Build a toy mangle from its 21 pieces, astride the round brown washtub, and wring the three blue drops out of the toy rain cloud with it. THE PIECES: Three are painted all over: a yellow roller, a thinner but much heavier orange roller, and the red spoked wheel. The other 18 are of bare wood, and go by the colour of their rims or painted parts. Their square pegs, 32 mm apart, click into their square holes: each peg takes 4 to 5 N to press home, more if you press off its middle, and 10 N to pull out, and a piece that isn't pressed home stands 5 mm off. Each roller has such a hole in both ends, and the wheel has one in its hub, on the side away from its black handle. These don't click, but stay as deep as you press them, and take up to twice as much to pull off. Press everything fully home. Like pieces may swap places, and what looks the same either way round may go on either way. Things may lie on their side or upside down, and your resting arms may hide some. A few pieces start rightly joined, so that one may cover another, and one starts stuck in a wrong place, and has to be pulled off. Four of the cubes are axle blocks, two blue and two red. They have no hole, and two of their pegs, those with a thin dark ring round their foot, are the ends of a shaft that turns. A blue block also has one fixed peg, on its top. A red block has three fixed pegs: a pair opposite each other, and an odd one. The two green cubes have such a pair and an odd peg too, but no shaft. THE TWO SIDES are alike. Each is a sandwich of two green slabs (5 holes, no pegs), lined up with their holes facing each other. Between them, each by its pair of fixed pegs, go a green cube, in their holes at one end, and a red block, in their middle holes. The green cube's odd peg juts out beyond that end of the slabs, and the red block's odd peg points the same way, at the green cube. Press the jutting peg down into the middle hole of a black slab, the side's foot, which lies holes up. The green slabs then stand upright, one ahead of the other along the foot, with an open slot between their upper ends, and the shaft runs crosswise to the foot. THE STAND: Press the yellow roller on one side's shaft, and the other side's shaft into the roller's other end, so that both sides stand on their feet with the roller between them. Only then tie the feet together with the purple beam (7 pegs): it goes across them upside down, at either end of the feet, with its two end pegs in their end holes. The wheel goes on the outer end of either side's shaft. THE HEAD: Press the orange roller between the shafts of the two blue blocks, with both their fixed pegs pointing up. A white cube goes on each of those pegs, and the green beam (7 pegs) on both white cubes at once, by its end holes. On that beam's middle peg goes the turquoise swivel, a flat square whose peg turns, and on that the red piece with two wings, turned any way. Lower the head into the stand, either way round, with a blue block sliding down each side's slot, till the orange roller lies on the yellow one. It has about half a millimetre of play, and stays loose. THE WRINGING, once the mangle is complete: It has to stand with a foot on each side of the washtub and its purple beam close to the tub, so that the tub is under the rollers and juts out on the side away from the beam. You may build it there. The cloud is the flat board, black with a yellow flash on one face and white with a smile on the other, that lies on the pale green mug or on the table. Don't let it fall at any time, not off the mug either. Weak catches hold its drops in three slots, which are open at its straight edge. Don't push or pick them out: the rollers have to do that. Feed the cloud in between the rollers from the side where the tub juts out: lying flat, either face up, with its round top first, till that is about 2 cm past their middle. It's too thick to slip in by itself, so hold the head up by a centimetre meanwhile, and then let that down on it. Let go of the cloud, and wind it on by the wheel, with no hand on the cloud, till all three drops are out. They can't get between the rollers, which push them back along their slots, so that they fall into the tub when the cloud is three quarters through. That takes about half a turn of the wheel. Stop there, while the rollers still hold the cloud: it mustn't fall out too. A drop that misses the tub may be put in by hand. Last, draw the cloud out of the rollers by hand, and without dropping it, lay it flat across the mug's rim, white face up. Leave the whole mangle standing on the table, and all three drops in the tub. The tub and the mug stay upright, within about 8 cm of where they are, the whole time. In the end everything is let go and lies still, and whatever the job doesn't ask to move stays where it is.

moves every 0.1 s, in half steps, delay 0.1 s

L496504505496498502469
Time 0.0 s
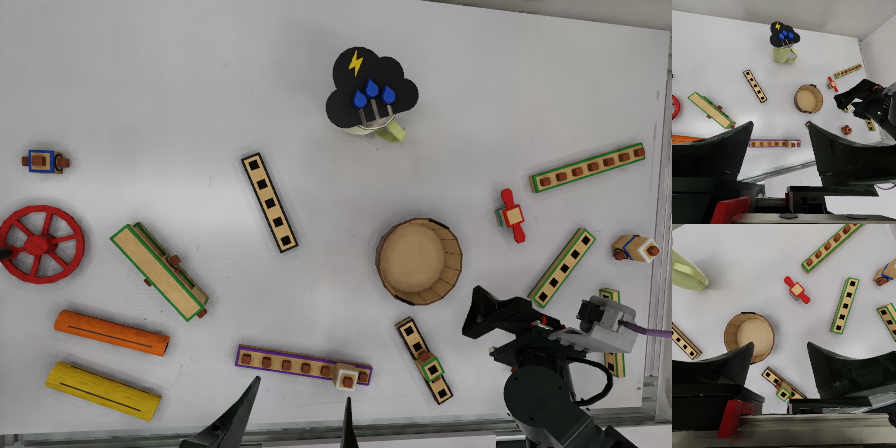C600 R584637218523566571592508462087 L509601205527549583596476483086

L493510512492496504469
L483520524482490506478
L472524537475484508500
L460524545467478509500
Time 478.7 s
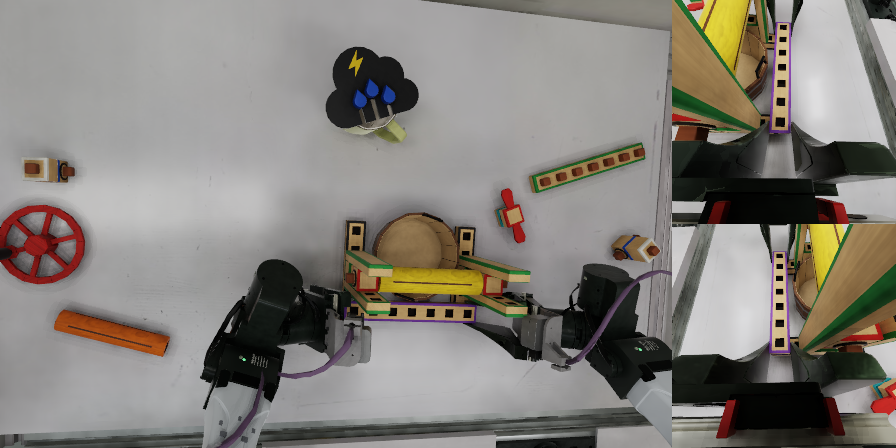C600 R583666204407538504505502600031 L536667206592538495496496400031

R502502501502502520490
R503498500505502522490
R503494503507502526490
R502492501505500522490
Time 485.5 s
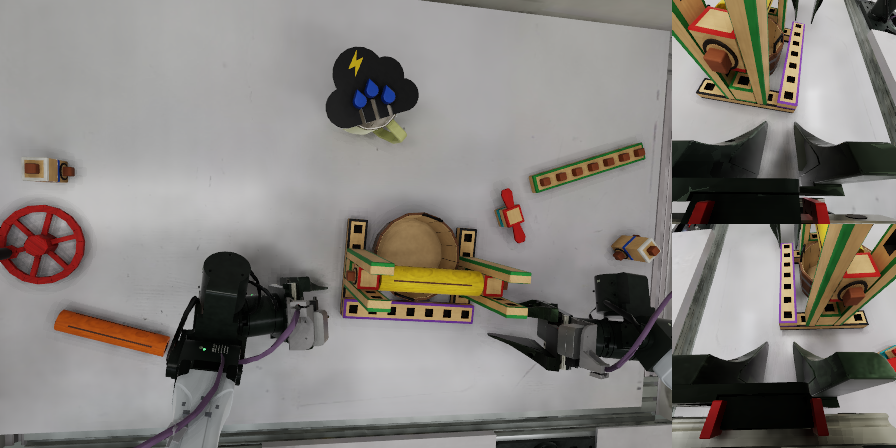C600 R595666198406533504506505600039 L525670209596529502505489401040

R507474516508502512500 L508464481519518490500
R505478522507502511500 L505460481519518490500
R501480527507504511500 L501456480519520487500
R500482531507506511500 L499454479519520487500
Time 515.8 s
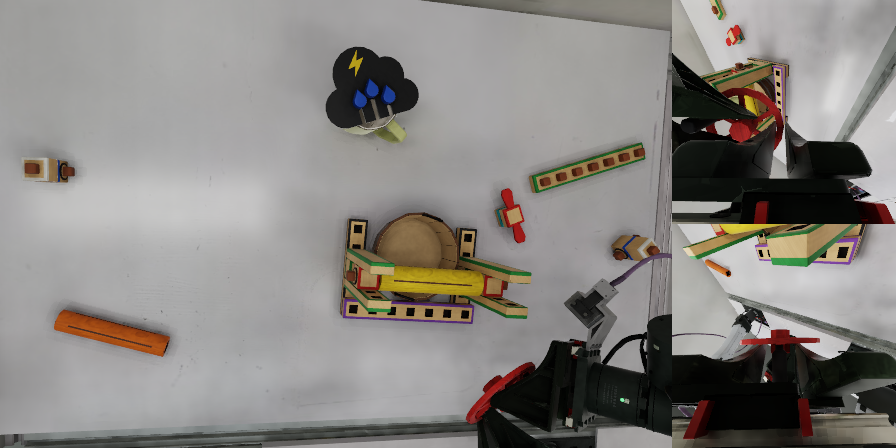C600 R577628188438578500576561477047 L578637178520580557492559420011

hold
L503504500
L503504500
hold
hold
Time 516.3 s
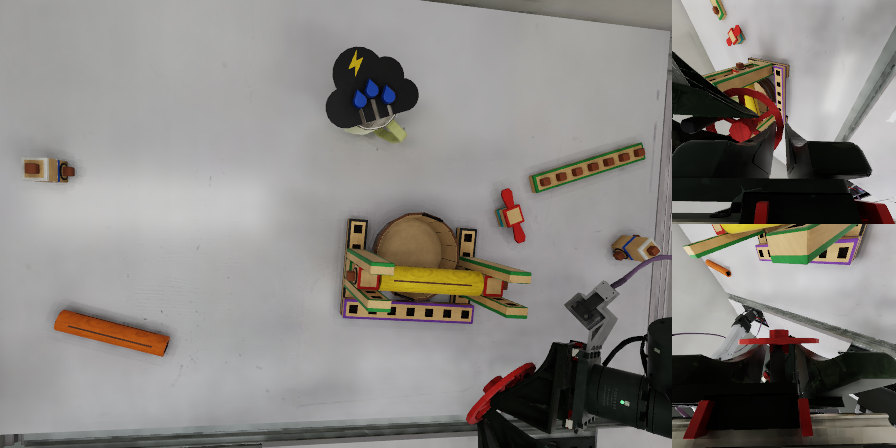C600 R577628188437578501576561478047 L578636178520580557492559420011

hold
L502504501
hold
R501500498500498500470
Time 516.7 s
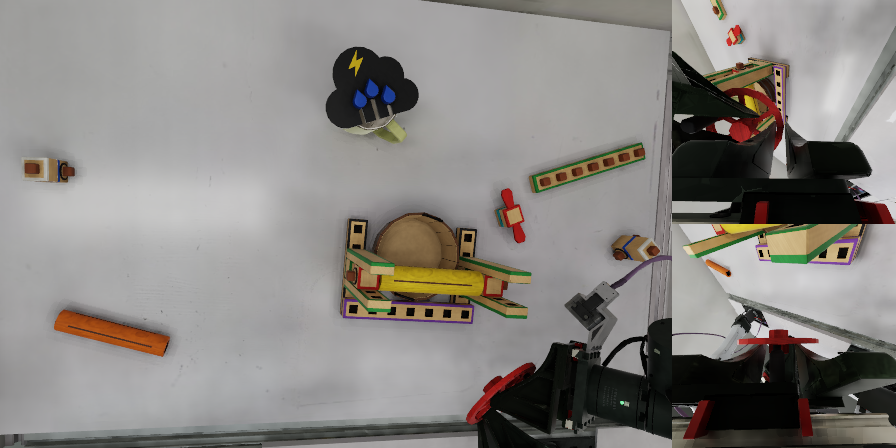C600 R577628188437578501576561478047 L578636178520580557492559420011

R501500498500498500470
R502500501500498500478
R503502500500500500489
R503502500500500500489
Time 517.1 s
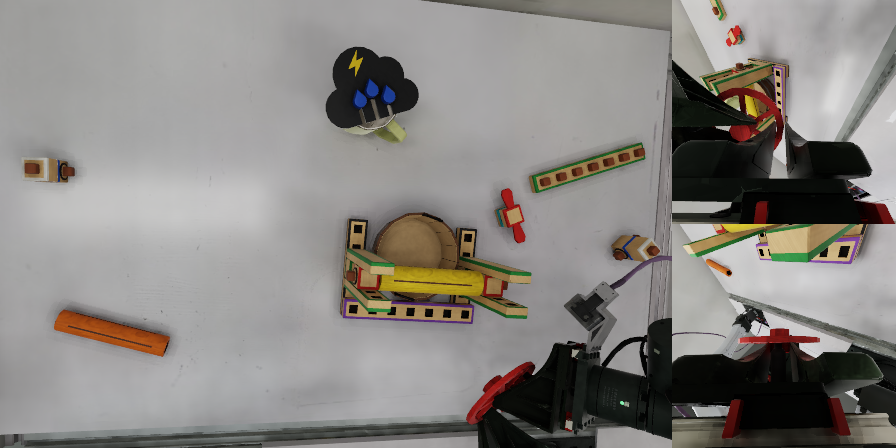C600 R577628188437578501576562478029 L578636178520580556492559419011

R503502500500498500489
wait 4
L502500501500500500514
L502500504500498500513
L502500504500498500512
hold
L499492489
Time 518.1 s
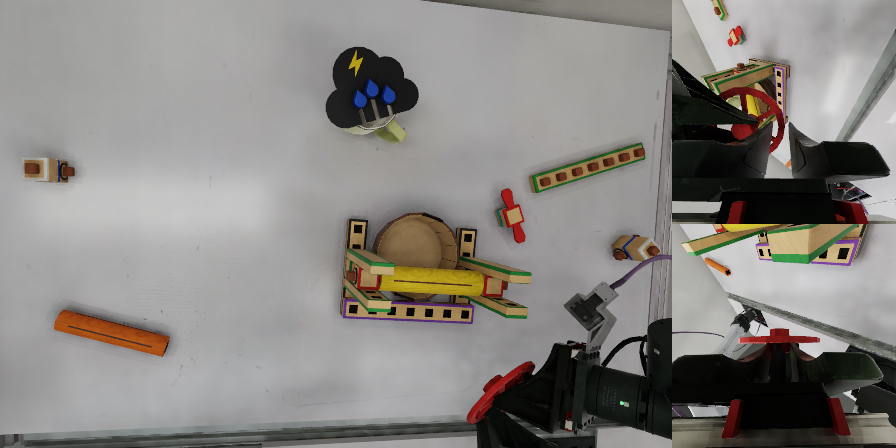C600 R577628188437578501576562480029 L578636178520580557493559420023

L498482480499502502500
L491460464
L481440451
L479450457
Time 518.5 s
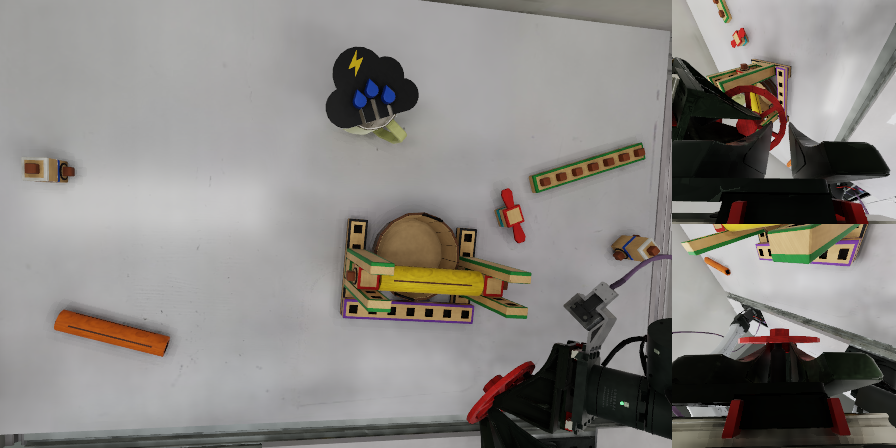C600 R577628188437578501576562480029 L579633176522579557492560420023

L452462476481498508500
L422476498466496516500
L401484517452496518500
L392486528446498515500
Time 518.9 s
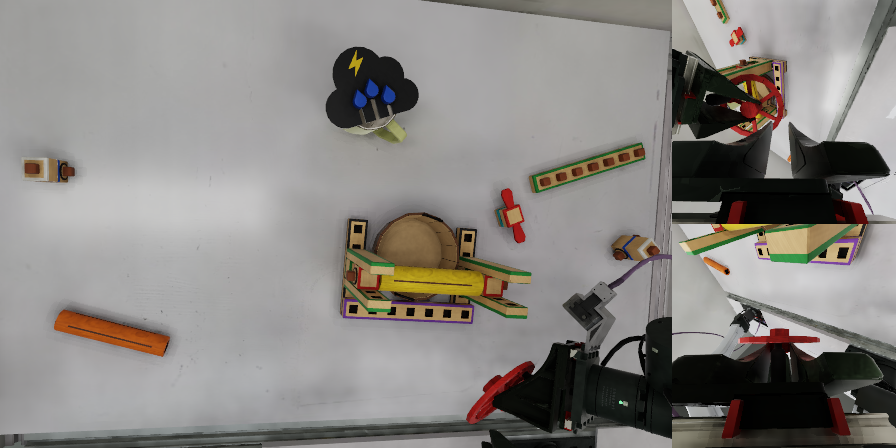C600 R577628187437578501576561479029 L575628172520583553490555417023

L411492517451502512500
R503498503502500501490 L414510510450508511500
R509498505504496501490 L417526504447512511500
R511498506504494501490 L422532503449512512500
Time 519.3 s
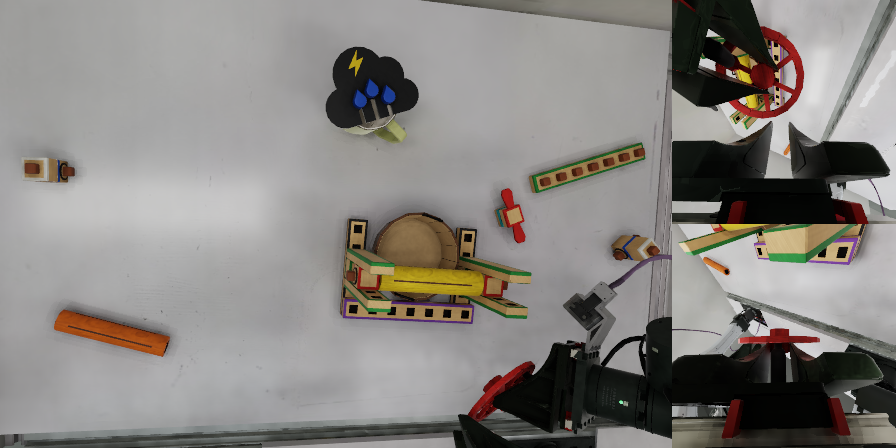C600 R578628188437578501576561479029 L562624180517591538493539408023

R518498507512484502490 L420526512448512504500
R522496508519476502490 L423522509446514497500
R519492508520474504490 L432522498450514495500
R524490512528466507490 L436520502450514485500
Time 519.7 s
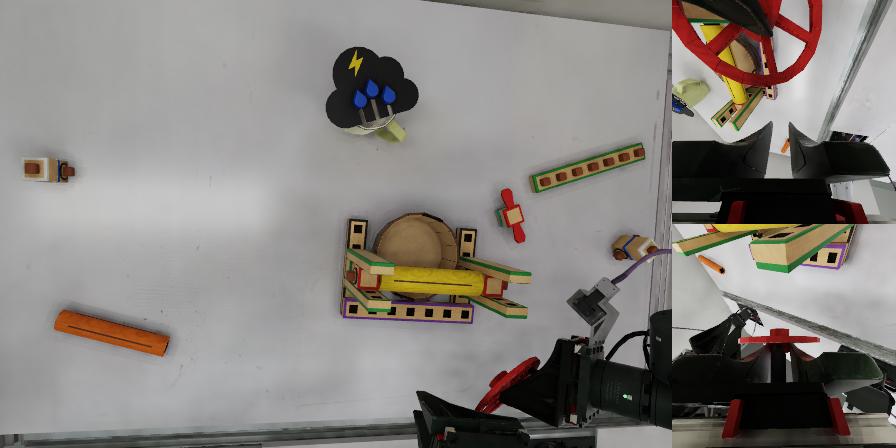C600 R581630188438579499578561483029 L550628187515597520492521403023

R529488516534458509490 L439524502448516478500
R521488515529464508490 L454522493454516480500
R523490516532462511490 L462520502457514470500
R524492515535456511490 L469520503459514461500
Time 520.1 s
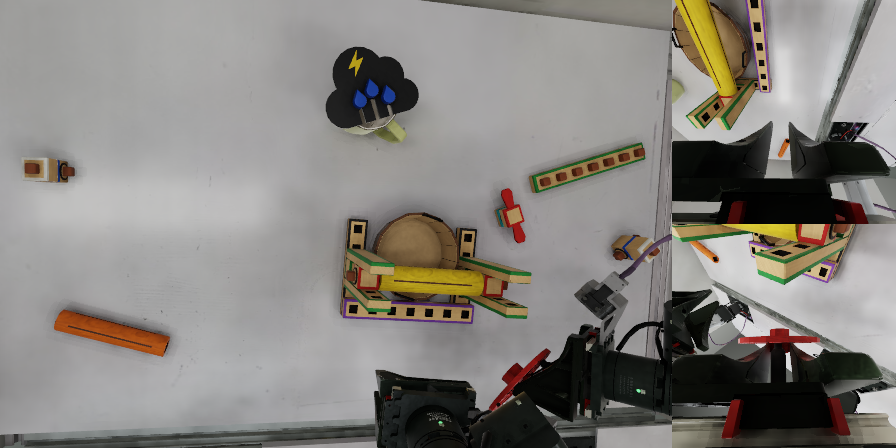C600 R586631190437578499578563500029 L539631193520598503493505400023

R531494523541452513490 L464524512459514449540
R532496527545450514490 L462520528463510441540
R531498528547448515490 L475516534472510433540
R528498528549448516490 L489514535479510428522
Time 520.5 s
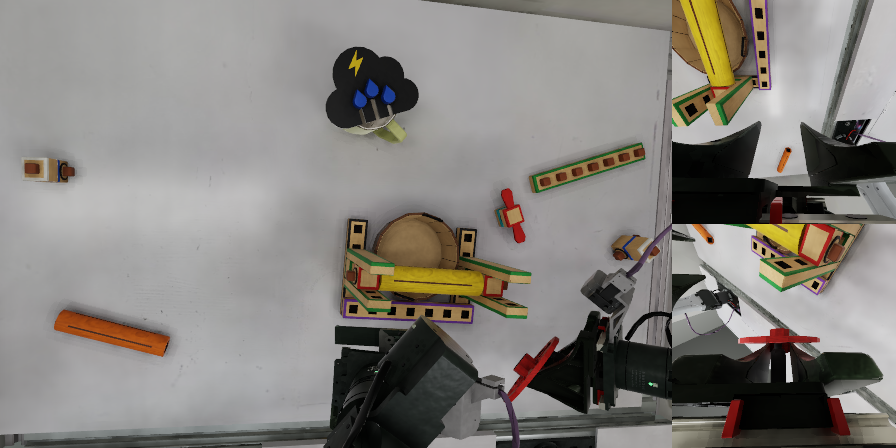C600 R591633193435576498573564524029 L528636200536593490494492401063

R526500532549450516490 L497512539488510426517
R525502533551450516490 L500508547495508424506
R523504535551452516490 L504508555501506423500
R521504538551454516490 L506508562504504426500
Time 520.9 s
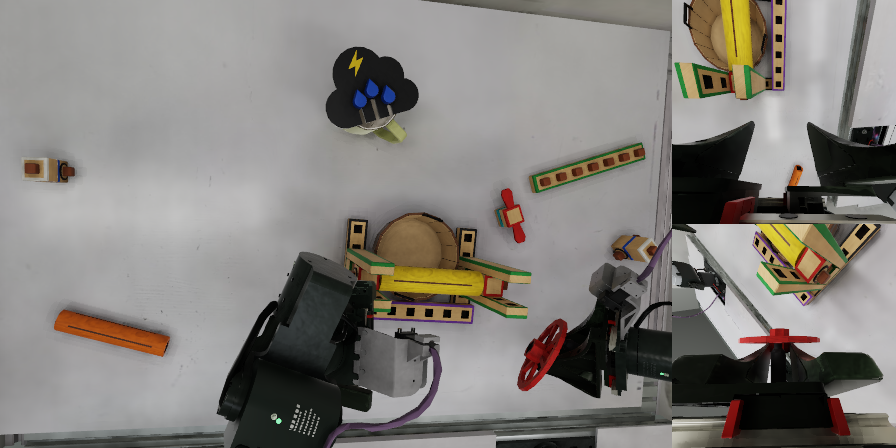C600 R597636197431572498562560550029 L521640210559580490493492401082

R512498530541464516490 L516508544501504439500
R510498532543464514490 L524518543500504443500
R511500534546464517490 L529522544500504443500
R513504541551462516490 L540520533499504450500
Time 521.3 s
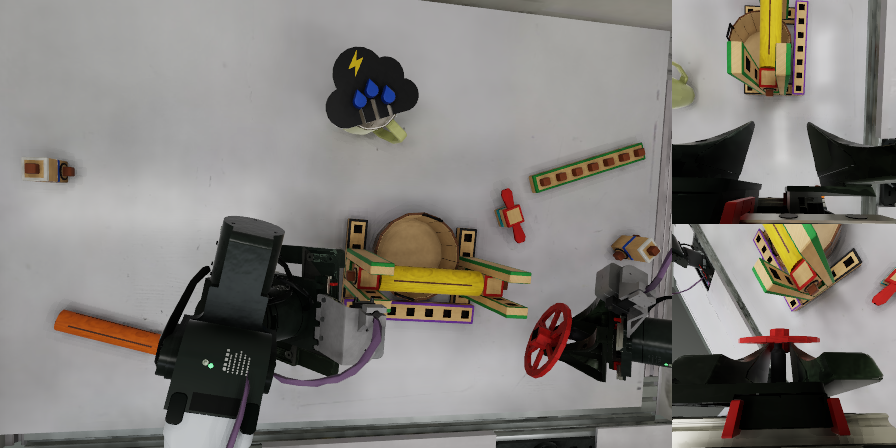C600 R601639201428569499550552569029 L519642220575566495494500400082

R514510545553462517490 L547520518495502459500
R512512549556460517490 L551508498494504469500
R510514554559460517490 L551498488490504474500
R507514558561462517490 L544496481488504477500
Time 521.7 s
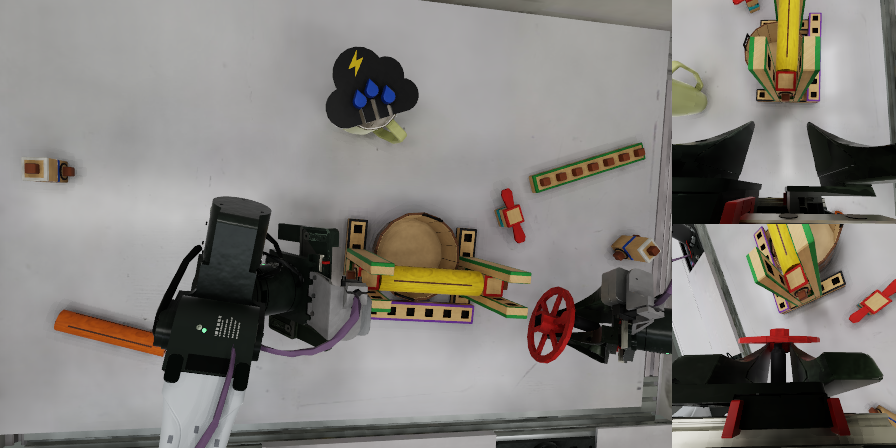C600 R605643206424565500534540585029 L522646226581558499495506400082

R505514561564464516490 L535498477484504479500
R493514559565466515490 L526498475482504480500
R484514554558468514490 L523496475482504480500
R481510542547474512490 L520496472481504482500
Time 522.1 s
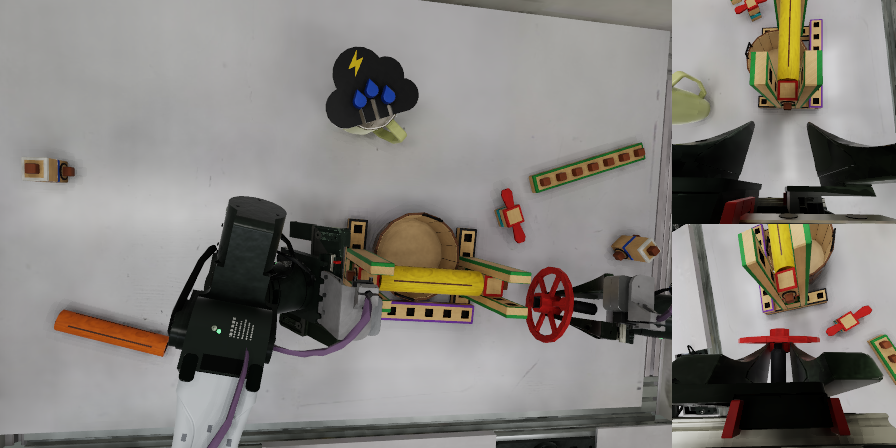C600 R607647212421561503518519596029 L525647226582557499494507400082

R473510527532482511490 L520496472481504482500
R466506516522486511490 L518498471481504482500
R463504511515490510490 L518498471481504482500
R461498510514492509490 L518498471481506482500
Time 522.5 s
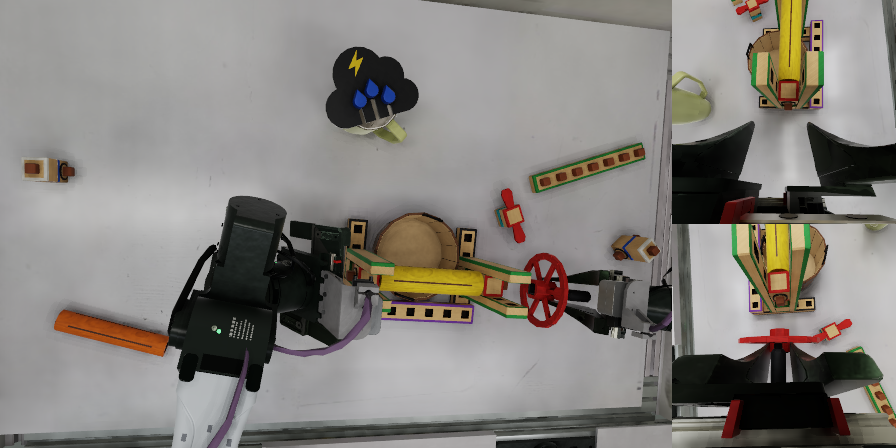C600 R606650216420559505511505599029 L525647227582557500494507400082

R468496507509494508490 L518496471481506482500
R471496504506496508490 L518496471481506482500
R469492503505498509490 L518496471481504482500
R469492500504498508490 L518496471481504482500
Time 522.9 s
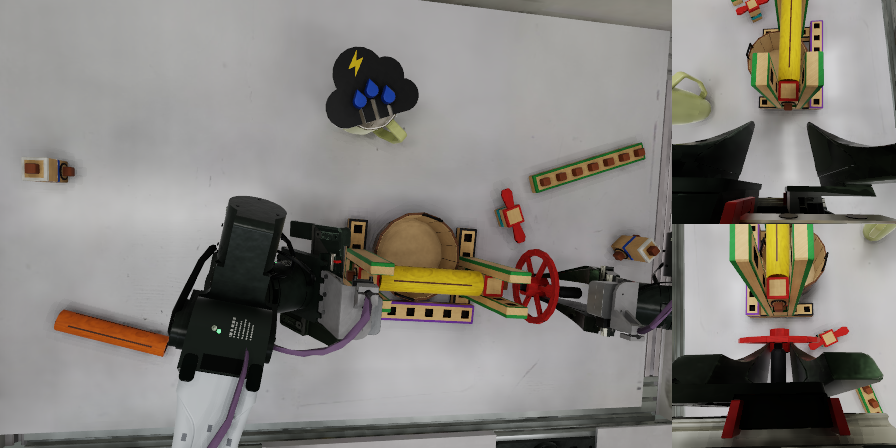C600 R603651218419559506508501600029 L525647226583556500494507400082

R470492499501498508490 L518498471483504483500
R474488500502500507490 L518498471483506483500
R477486499502500507490 L518496471483506483500
R480486496501500508490 L518496471483506483500
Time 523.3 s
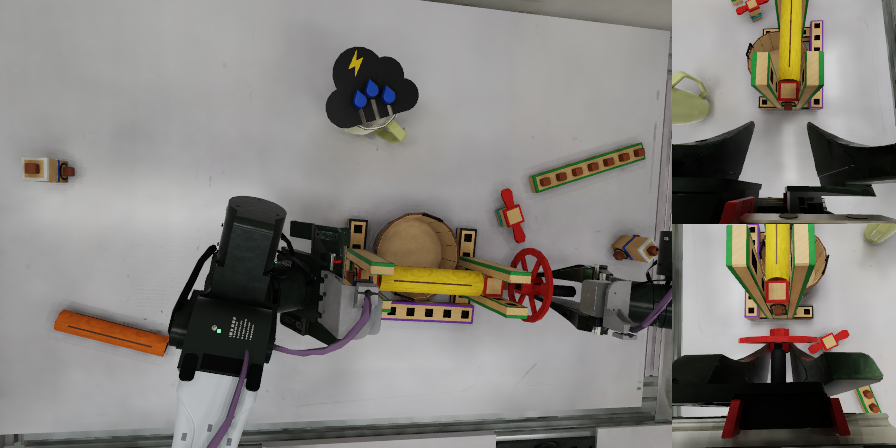C600 R602652218419559505508501600029 L525647226583556500495507400082

R480484496502498507490 L518496471483506483500
R483484496502498507490 L518496471483506483500
R483484496502498507490 L518496471483506483500
R483484496502498507490 L518496471483506483500
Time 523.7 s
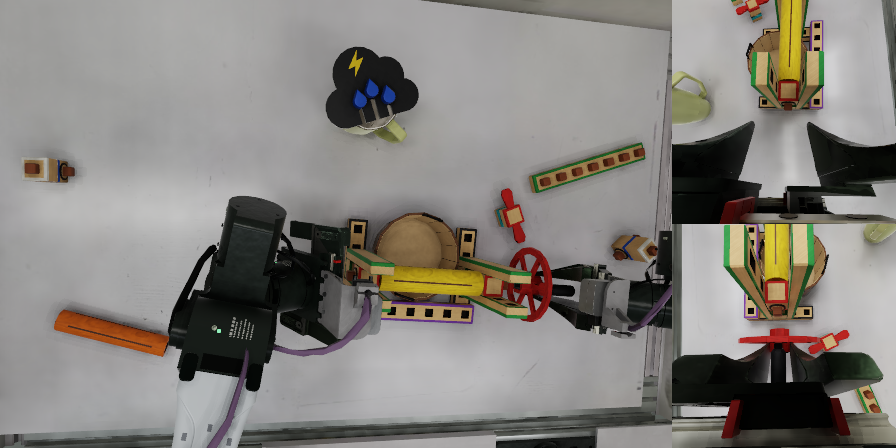C600 R601652218419559505508501600029 L525647226583556500494507400082

R483484496502498507490 L517496473481504485500
R483484496502498507490 L515498476485504487500
R483486496502500507490 L511500480488502490500
R487488497502500507490 L510500485489502491500
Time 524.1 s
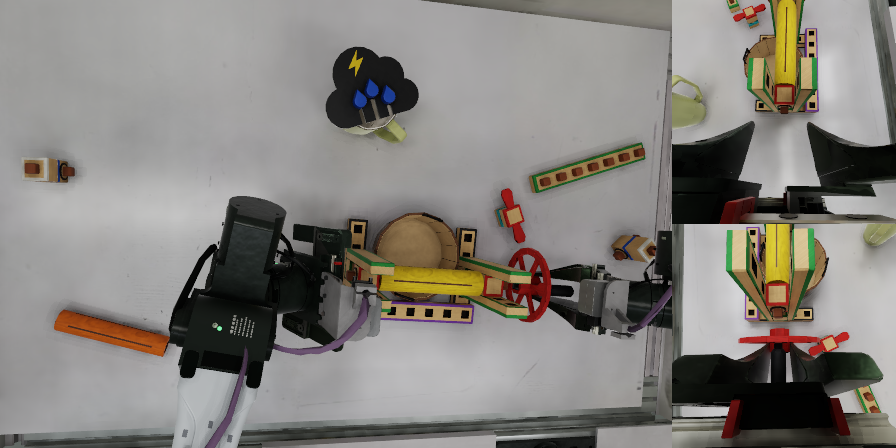C600 R600652218419558505507501600029 L526646225585553497494504400082

R494490498 L509498486491502492500
R497490500 L509496489491502492500
R499490502 L508496491492502494500
R499492502 L508496491492502494500
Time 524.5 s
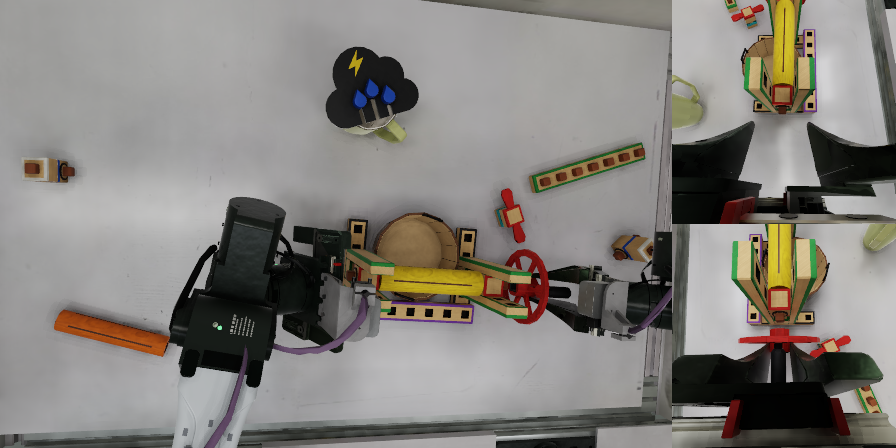C600 R599651218417556505507502600029 L526647224585553496493503400082

R500492500 L509496492494502492500
R500492500 L508494494494502492500
R500492500 L508494494495502493500
R500492500 L508494494495502493500
R500492500 L508494494495502493500
R499492502 L508494494495502493500
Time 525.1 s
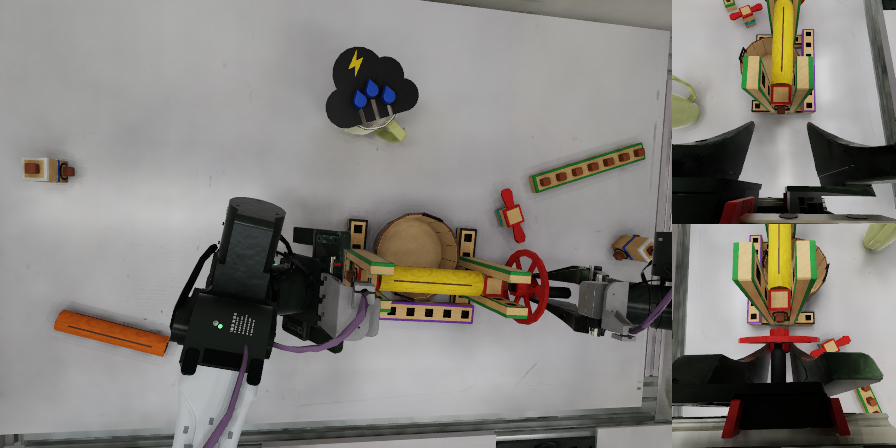C600 R599651217417556505507502600029 L526647224585553495493502400082

R500494503 L508494494495502493500
L509494495496502492500
L508494494496502492500
L507494495495502493500
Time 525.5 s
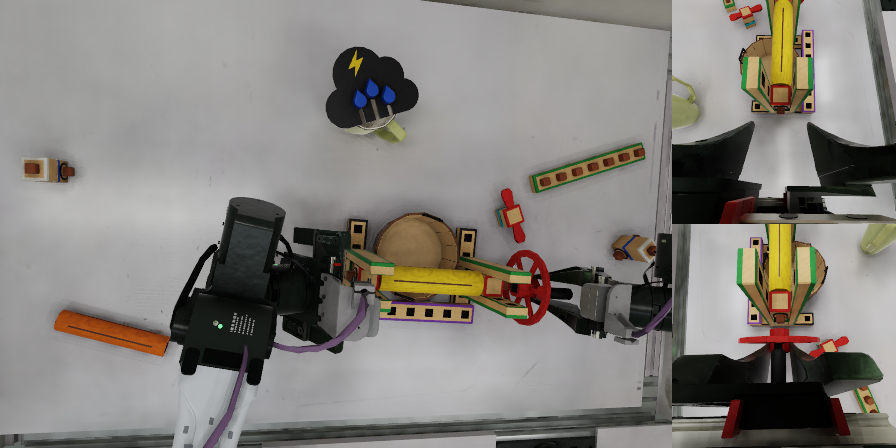C600 R599650217417556505507501600029 L526647224585552495493501400082

L507496495497500495500
L505496497
L505496497
L505496497
L505496497
L505496497
L505496497
L505496497
L505496497
L505496497
L510496498
L511498499
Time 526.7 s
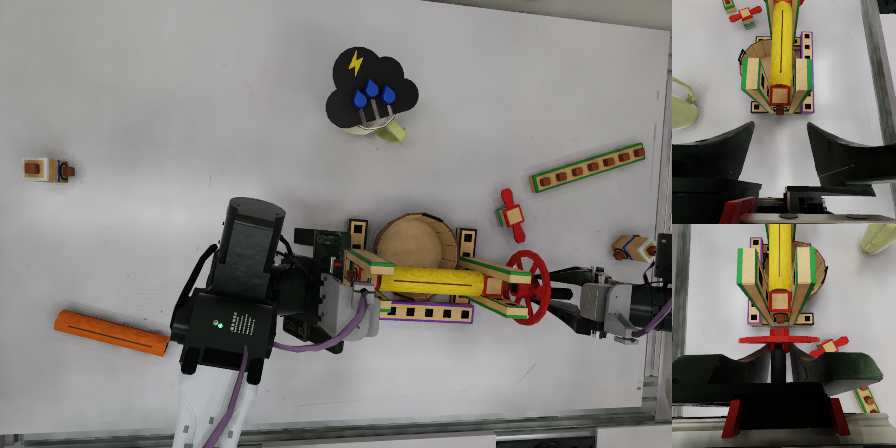C600 R599650217417556505507501600029 L527647223585552495493500400082

L517500498
L520504501
L526506500499500494500
L527506504499500494500
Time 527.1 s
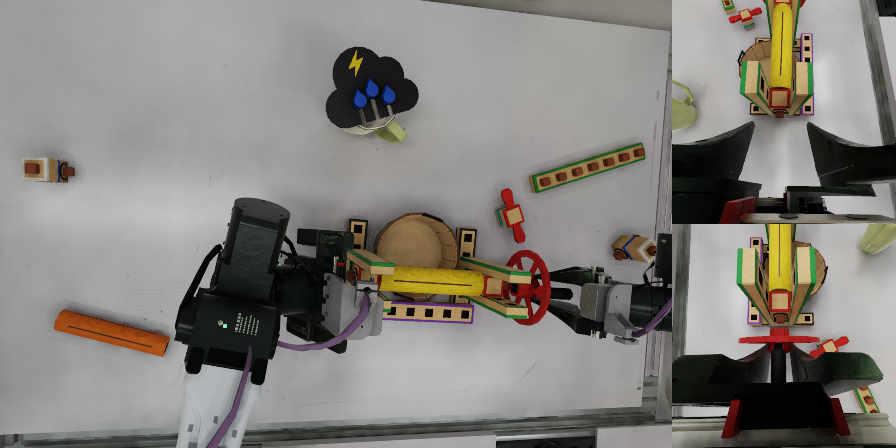C600 R599650217417556505507501600029 L528647223586551494493500400082

L528508507499500494500
L528508507499500494500
L527510504
L526510503
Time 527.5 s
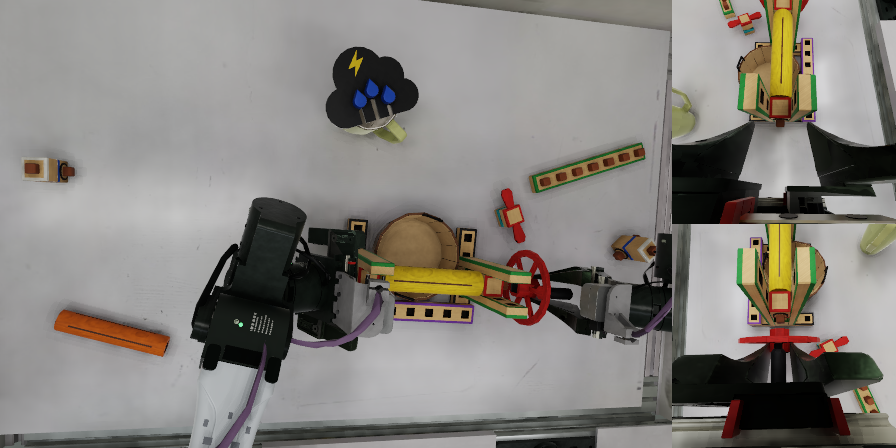C600 R599650217417556505507501600029 L532648223586550494493500400082

L520506504
L519506505
L518508507
L516508505
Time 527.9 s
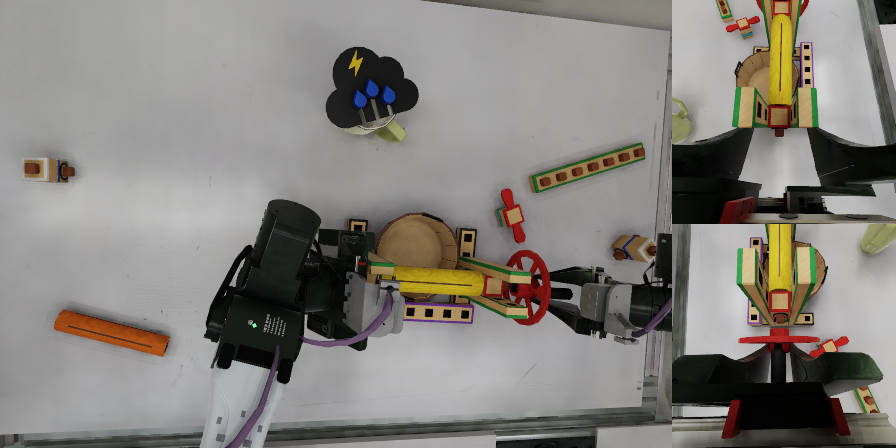C600 R599650217417556505507501600029 L535649223587549493492500400082

L513508506
L512508505
L509508505
L506508505
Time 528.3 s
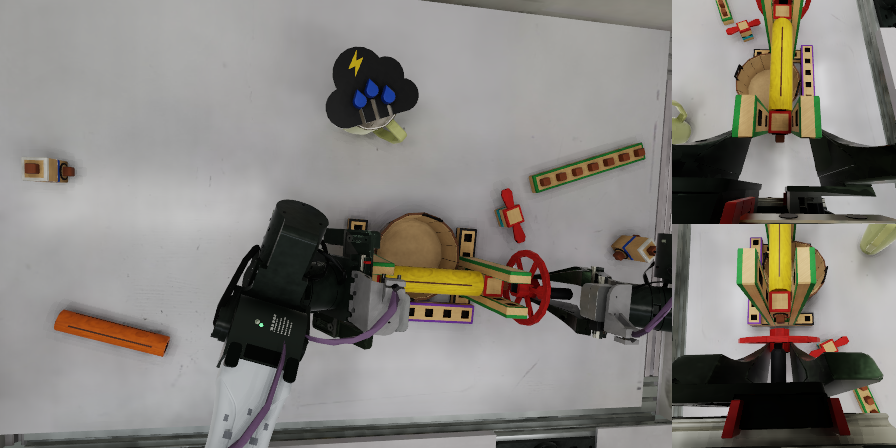C600 R599650217417556505507501600029 L537650223587549493493499400082

L503506505
L501506506
L501506506
L501506506
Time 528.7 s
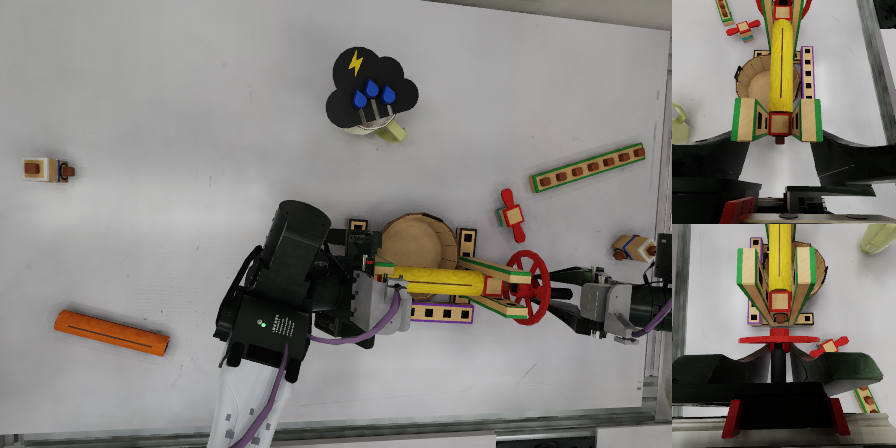C600 R599650217417556505507501600029 L538650223587548493493499400082

L501506506
L501506506
L501506506
L499506504
L500504503
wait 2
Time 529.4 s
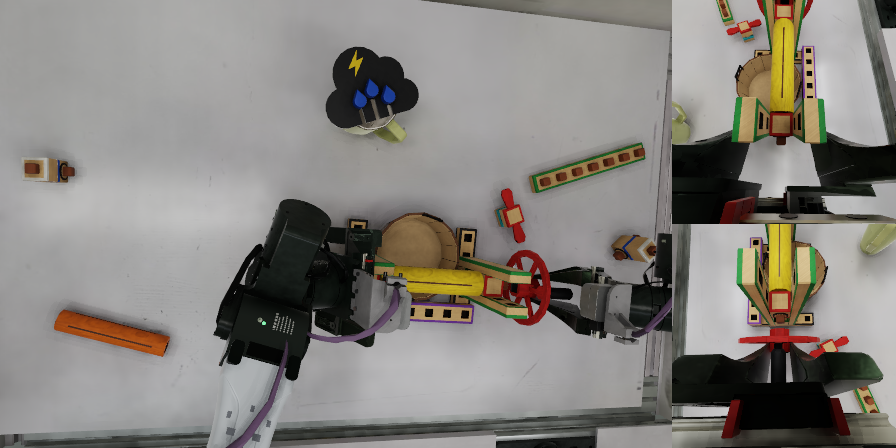C600 R599650217417556505507501600029 L538650223587548494493499400082

hold
L499502502500498500469
L499502502500498500469
L499502502500498500478
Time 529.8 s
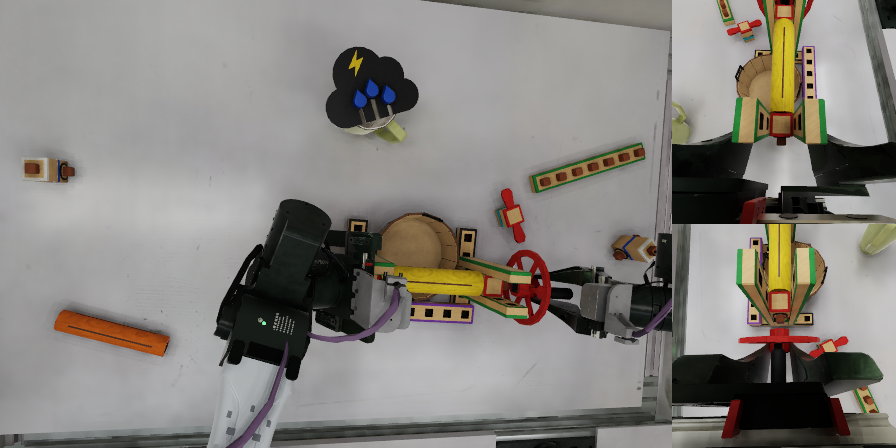C600 R599650218417556505507501600029 L538650223587548494493499400068

L499500502502500501489
L499500502502500501489
L499500502502500501489
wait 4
R500502500
hold
R498504499501504498490
R498508499503506500490
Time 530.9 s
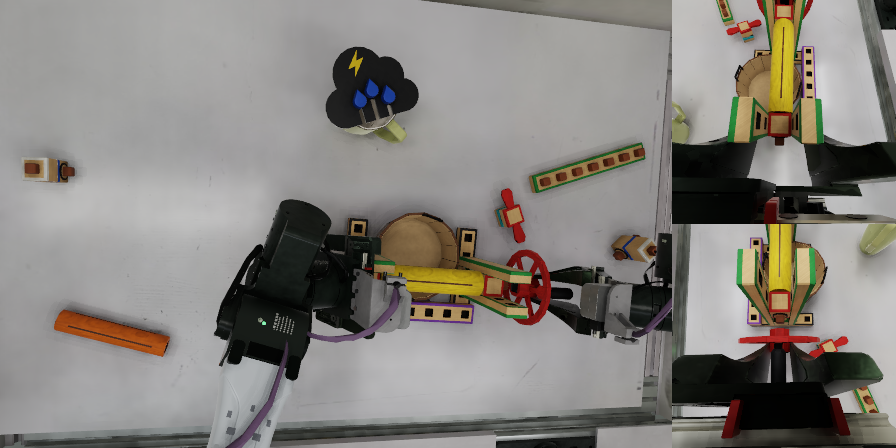C600 R599650218417556505507501600029 L538650223588548494493499400063

R495508496503506500490
R492508491
R492502488
R490496490
